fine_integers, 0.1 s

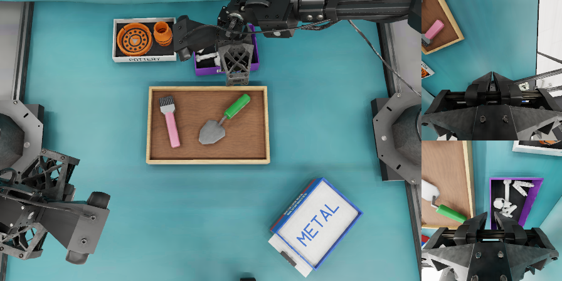R 177 -56 39, -1 1 -100, 100 7 -1, 18. L -125 246 154, 0 -1 -100, -94 33 -1, 1. Camera -128 -3 673, 20 0 -98, -2 -100 0
17673,-5565,3941,-21354,-22833,-63,1827,-12471,24585,15383,18195,-25595,162,124

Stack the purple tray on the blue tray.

17577,-5757,3864,-21328,-22875,-28,1820,-12459,24569,15384,18193,-25595,174,200
